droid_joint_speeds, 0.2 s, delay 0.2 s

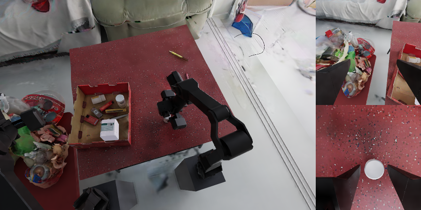R joints 6 93 59 -54 -20 -84, 271 -140 57, 0 34 -94, 100 1 1, 50. L joints 32 69 76 -48 10 15, 304 384 286, 72 24 -65, 25 -97 -8, 86. Camera -8 -15 802, 42 -12 -90, -28 -96 -1

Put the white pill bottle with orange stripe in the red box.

[0.01, -0.01, -0.01, 0.00, 0.01, 0.01, 0.79, 0.00, 0.00, 0.00, 0.00, 0.00, 0.00, 0.00]
